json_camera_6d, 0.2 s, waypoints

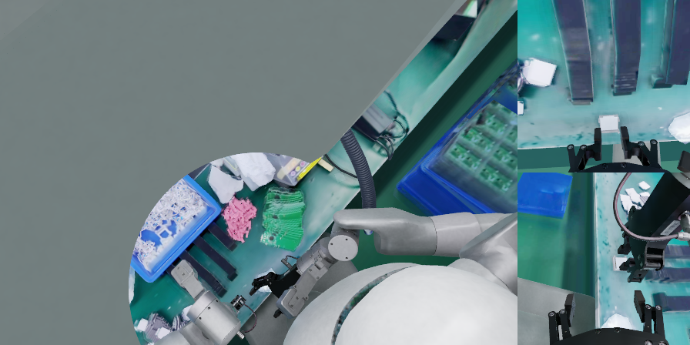R 19 302 928, -62 65 44, -73 -68 -3, 71. L -66 336 944, 4 29 96, 67 -72 19, 23. Camera 1032, 0 -26 -97
{"right": {"position": [0.019, 0.302, 0.928], "rotation": [-0.279, 0.337, -0.899, -0.735, -0.678, -0.026], "gripper": 0.071}, "left": {"position": [-0.066, 0.336, 0.944], "rotation": [-0.740, -0.632, 0.228, 0.671, -0.717, 0.189], "gripper": 0.023}}

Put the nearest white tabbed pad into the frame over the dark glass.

{"right": {"position": [0.019, 0.302, 0.928], "rotation": [-0.277, 0.337, -0.900, -0.735, -0.678, -0.027], "gripper": 0.071}, "left": {"position": [-0.070, 0.327, 0.932], "rotation": [-0.748, -0.624, 0.226, 0.662, -0.725, 0.188], "gripper": 0.049}}
